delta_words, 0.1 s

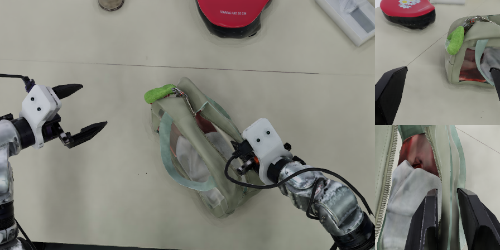R 95 819 231, -50 61 61, 78 2 62, 16. L -168 751 274, 78 38 51, 56 -4 -83, 77. Camera 953, 0 95 31, 100 0 0

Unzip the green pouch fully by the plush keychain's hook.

R right 2 down 5 near 8 ccw 10 tipright 1 close 16 L left 2 near 35 tipaway 1 cw 9 tipleft 1 close 1
